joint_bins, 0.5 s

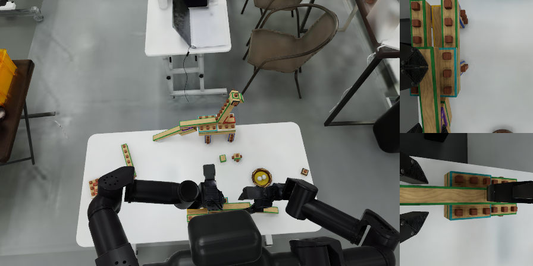R joints -14 -65 50 -122 -8 30 44, 285 -153 167, 2 50 -86, 100 -1 2, 43. L joints -71 26 -107 -113 149 -4 69, 278 -31 191, -1 -11 -99, 0 -99 11, 0. Camera 7 38 1464, 45 -2 -89, -7 -100 -1

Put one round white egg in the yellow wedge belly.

127 109 117 116 115 127 133 96 123 176 129 90 119 126 120 0
